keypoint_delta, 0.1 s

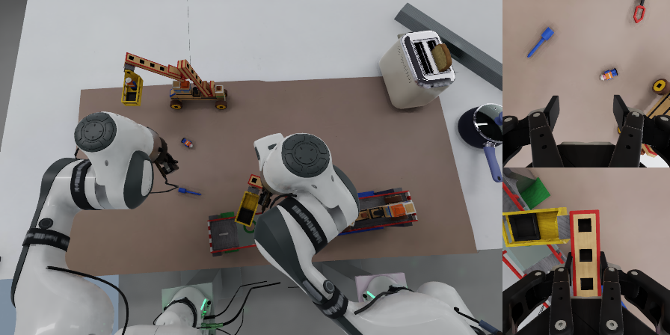R 54 660 102, -8 100 2, 41 2 91, 32. L -250 697 206, 1 98 18, -53 -14 83, 64. Camera 934, 1 97 23, 100 -1 0

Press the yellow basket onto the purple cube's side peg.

R493497493527502524498501467 L472521532485504487479499472
